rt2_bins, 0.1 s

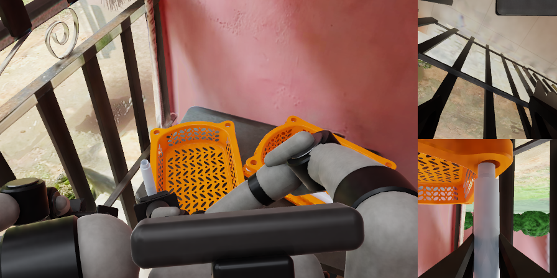R 429 146 146, 83 20 -52, -26 97 -3, 22. L 267 302 224, -1 0 -100, -100 -1 1, 88. Camera -153 41 948, 70 -5 -72, -8 -100 -1

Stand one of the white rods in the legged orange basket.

0 128 128 128 128 128 128 255 128 128 128 128 128 128 5
